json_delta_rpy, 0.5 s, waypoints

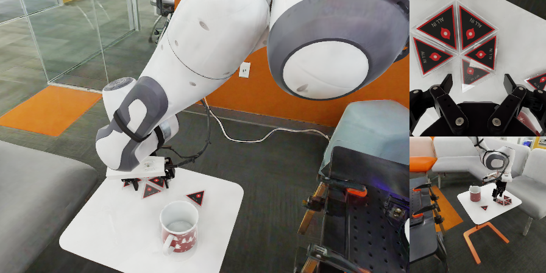R 639 -25 18, -12 -6 -99, -90 -41 14, 88. Camera 312 412 632, 29 -73 -61, -91 -40 5

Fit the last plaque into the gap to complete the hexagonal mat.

{"arm": {"position": {"x": -26.9, "y": -8.5, "z": 46.2}, "rotation": {"roll": 1.9, "pitch": -0.8, "yaw": 9.6}, "grip": 1.00}}
